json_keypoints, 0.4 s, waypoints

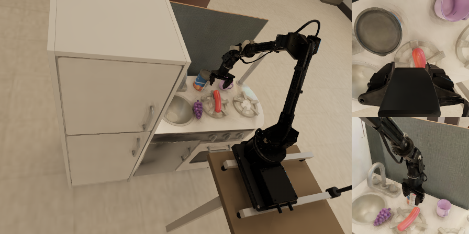R 348 -23 95, -7 -5 -100, -30 -95 7, 51. Camera -195 502 700, 49 -39 -78, -21 -92 32
{"arm": {"points": [356.7, -17.2, 214.8, 358.3, 10.5, 92.8, 337.5, -56.8, 97.7]}}

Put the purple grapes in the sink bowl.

{"arm": {"points": [293.3, 74.2, 203.8, 290.5, 96.8, 80.6, 277.5, 26.9, 88.9]}}
